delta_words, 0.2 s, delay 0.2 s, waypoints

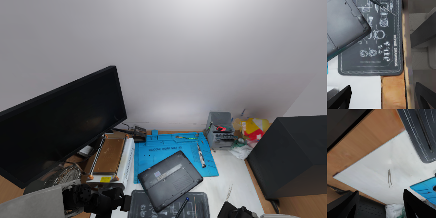R 281 741 145, 21 94 27, -79 0 61, 57. L -145 708 154, 50 87 0, -1 0 -100, 82. Base. Camera 875, 1 71 71, 100 -2 0

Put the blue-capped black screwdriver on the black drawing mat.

done
